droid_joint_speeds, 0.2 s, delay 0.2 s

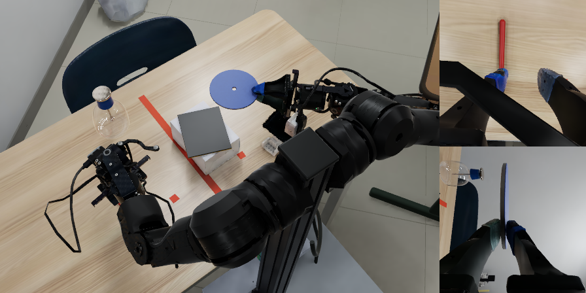R joints -20 57 -10 100 -40 -23 31, 286 -137 271, 68 73 0, 0 0 100, 4. L joints -33 -21 23 59 -36 14 76, 344 199 74, 13 -6 -99, 15 -99 8, 32. Camera -210 326 1150, 42 -31 -86, -59 -81 0

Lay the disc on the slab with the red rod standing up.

[-0.03, -0.11, 0.11, 0.00, -0.06, 0.08, 0.08, 1.00, -0.09, 0.01, 0.08, -0.20, 0.06, -0.11, -0.07, 0.65]
